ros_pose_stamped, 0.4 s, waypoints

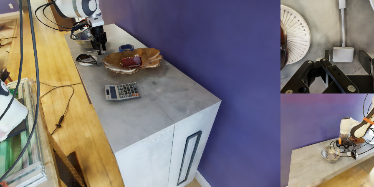R 481 382 13, 1 -1 -100, 77 64 0, 59. Camera 207 -534 437, 38 66 -65, 84 -54 -6
pose: {position: {x: 0.4806, y: 0.3823, z: 0.0131}, orientation: {x: 0.425, y: 0.905, z: -0.003, w: 0.004}}
gripper: {position: 0.0590}

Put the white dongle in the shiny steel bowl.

pose: {position: {x: 0.4796, y: 0.3819, z: 0.0131}, orientation: {x: 0.426, y: 0.905, z: -0.003, w: 0.003}}
gripper: {position: 0.0061}
